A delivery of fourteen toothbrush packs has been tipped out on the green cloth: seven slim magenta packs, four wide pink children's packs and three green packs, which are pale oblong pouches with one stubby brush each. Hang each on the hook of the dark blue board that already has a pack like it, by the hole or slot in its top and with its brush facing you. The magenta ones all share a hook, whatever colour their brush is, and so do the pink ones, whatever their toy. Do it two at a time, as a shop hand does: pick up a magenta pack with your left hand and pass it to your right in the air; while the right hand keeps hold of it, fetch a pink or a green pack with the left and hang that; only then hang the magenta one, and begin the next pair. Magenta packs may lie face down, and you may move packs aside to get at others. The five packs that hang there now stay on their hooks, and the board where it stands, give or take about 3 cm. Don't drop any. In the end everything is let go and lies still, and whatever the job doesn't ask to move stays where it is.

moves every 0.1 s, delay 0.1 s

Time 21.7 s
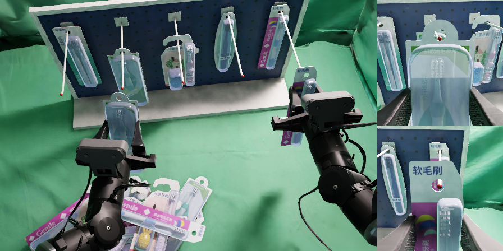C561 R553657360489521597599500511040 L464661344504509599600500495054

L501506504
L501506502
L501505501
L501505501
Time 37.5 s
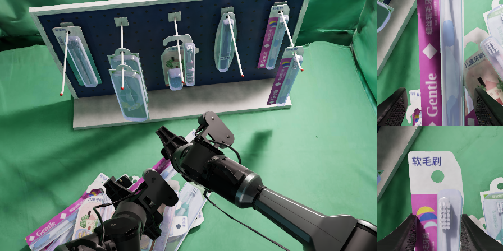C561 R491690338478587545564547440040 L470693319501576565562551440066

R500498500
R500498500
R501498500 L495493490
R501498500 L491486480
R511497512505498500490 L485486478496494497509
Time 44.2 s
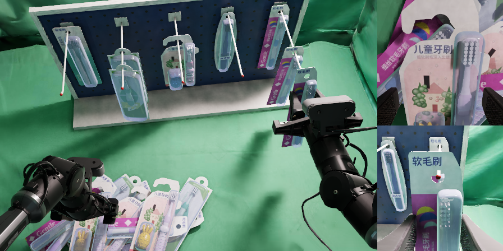C561 R554659358489522597599500512040 L442707310502600502600498491083

L519455512523504478490
L524456516527505475490
L530461522531504474490
L535465525533504475490
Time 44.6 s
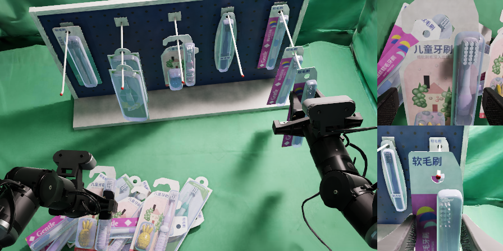C561 R554659358489522597599500512040 L449694314528592528596476483083

L539465529535502477490
L542464532537500479490
L544464532538498485490
L544464532539495489490
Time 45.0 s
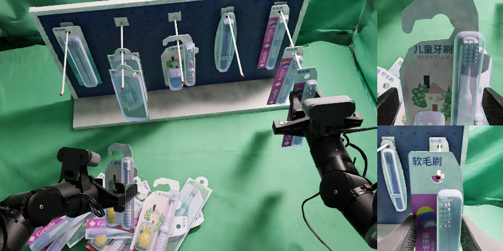C561 R554659358489522597599500512040 L463686324547567558588465468083

L543464530538493492490
L542465530536491494490
L543465527532486498490
L543463525529481502490
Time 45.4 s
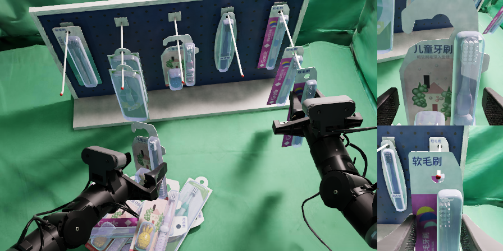C561 R554659358489522597599500512040 L479678333545536581589475462083

L539461523521474508490
L535459521515469511490
L525466516508470513490
L516475511503472512490
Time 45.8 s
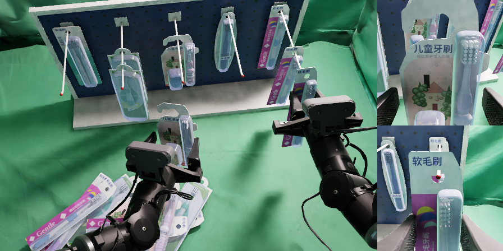C561 R554659358489522597599500512040 L492668341515523596599492486083

L507485513501481508490
L503491517501489504490
L502495518501496501490
L502494519
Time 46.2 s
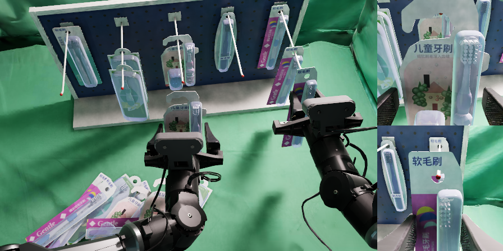C561 R554659358489522597599500512040 L494667346497524597600502503083

L502493513
L505492507502502498490
L507491503502502498490
L507490502502502498490
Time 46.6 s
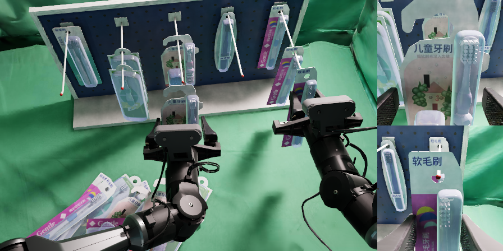C561 R554659358489522597599500512040 L493668348494525597600502505083

L506490502502502498490
L506490502502502497490
L505492501502502498490
L504493501502502498490
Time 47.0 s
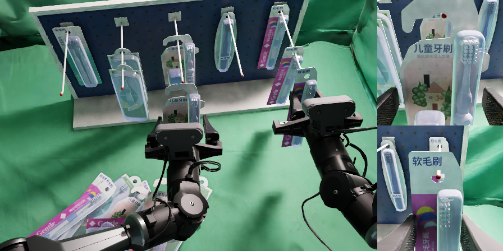C561 R554659358489522597599500512040 L494666349496524597600501504083

L502495500
L500497500
L499498500
L499498500
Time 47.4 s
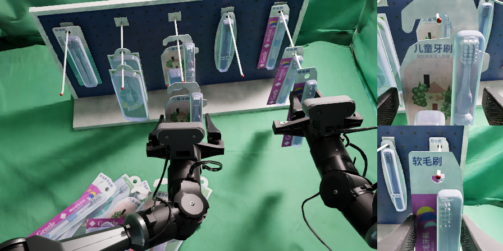C561 R554659358489522597599500512040 L495666349497523597600500503083

L499498500
hold
hold
hold
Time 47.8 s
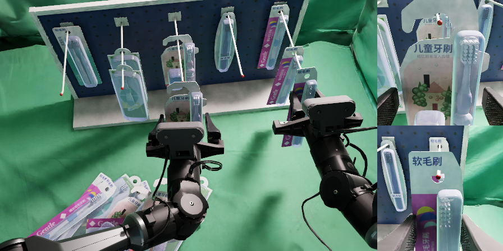C561 R554659358489522597599500512040 L494665349497523597600500503083

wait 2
L499503506500500502490
L499505513500499503490
L499506517500499503490
L500508519500500504490
L501510518500501503490
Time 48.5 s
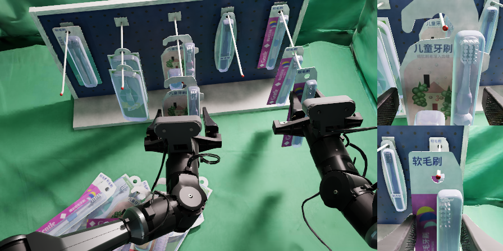C561 R554659358489522597599500512040 L493666354495522597600501505083

L502510518
L502510521502501502490
L502510524504500501490
L501510528507500501490
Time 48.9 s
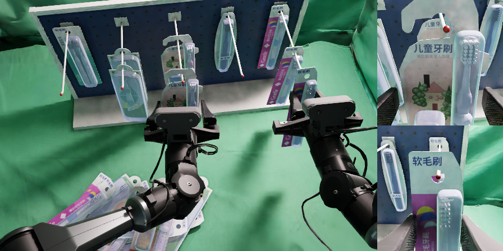C561 R554659358489522597599500512040 L492668360496520598600502504083

L501510530510500501490
L501508528510500500490
L501507524509500500490
L501504514505500500490
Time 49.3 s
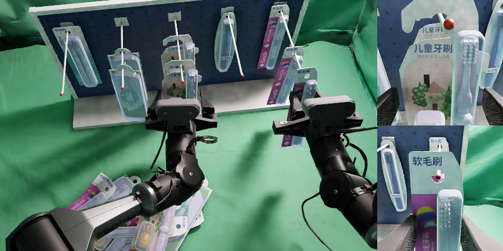C561 R554659358489522597599500512040 L492671369496510599600503504083

L500503507
L500502502
L500503501
L500503501
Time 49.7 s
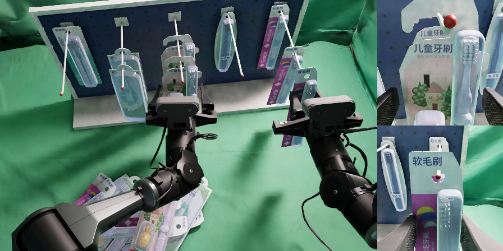C561 R554659358489522597599500512040 L492671371497508600600502503083

L500503501
L500502501
L499502501
L499502500
L499502500
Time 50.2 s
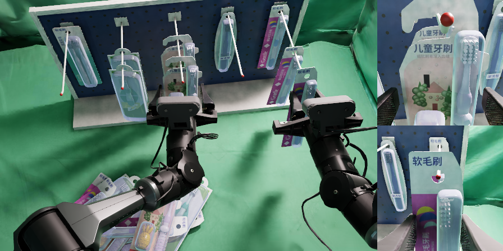C561 R554659358489522597599500512040 L492671371496508600600503503083

hold
hold
hold
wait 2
L500501500500500500517
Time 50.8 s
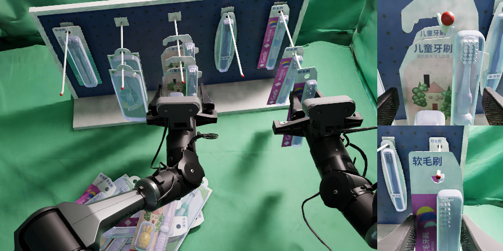C561 R554659358489522597599500512040 L492671371496508600600503504083

L500501500500500500517
L500501500500500500511
hold
hold
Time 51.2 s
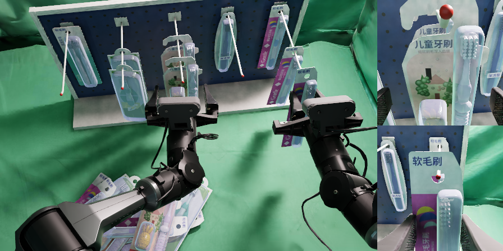C561 R554659358489522597599500512040 L492671371496508600600503504098

hold
L501498486
L502498472
R500504505 L498500463497505501500
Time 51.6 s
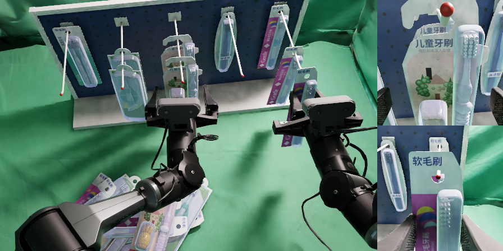C561 R554659358489522597599500512040 L492672368496508600600504504098

R499508511 L493501460494510500500
R499509515 L474508461488519502492
R498507517 L462516460483527503492
R498504517 L450522459479530505490
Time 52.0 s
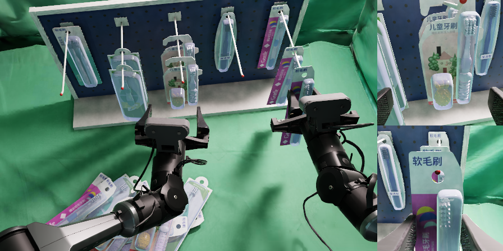C561 R553662362489523597599500511040 L485673355512518598599505487091

R498503517 L443525458477528506493
R498503519503500500490 L441526455476523508492
R498504522505500500490 L442527452476520509495
R498502526509500500490 L443527449476519510500
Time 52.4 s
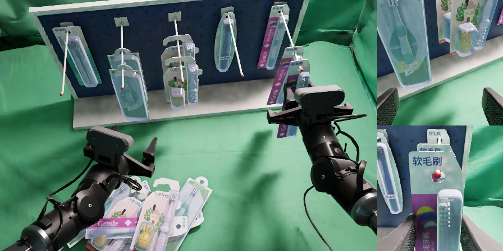C561 R553664369489522597599500511040 L463680342532543584593503463081

R497500529513500501490 L443526448477517509500
R497499526512499501490 L442525445476515511500
R497499522511499501490 L444523443476514513500
R498500513506499501490 L448520444476512514500
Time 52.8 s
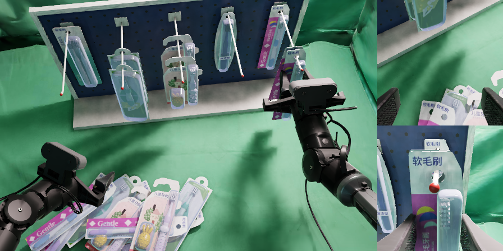C561 R552665378489509599599500511040 L441688326536567565587501450081

R498499506503499500490 L451514449478511514500
L460508458482509511500
L469505465486507509500
L481502475490506506500
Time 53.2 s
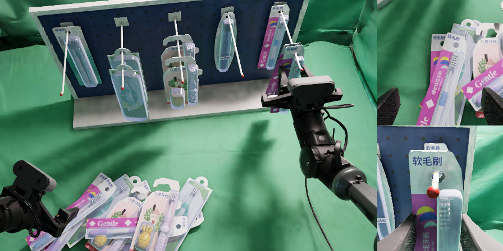C561 R552665379489507599599500511040 L426692312531584545583500444081

L488500482493505504500
L495498490496504501500
L500498493498503500500
L502498496
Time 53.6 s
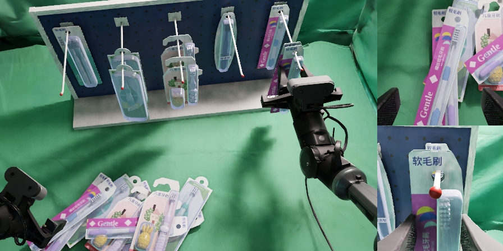C561 R551665379489507599599499512040 L423692308528587540582500442081

L502498497
L503498497
L503498497
L502498498
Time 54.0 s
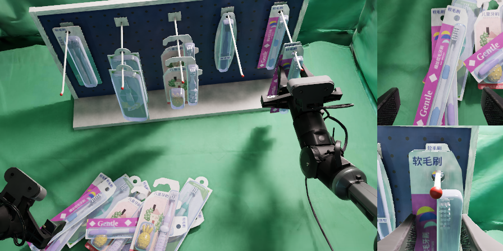C561 R551665379488507599599499512040 L423692308529587540581500441081

L501498499
hold
hold
hold
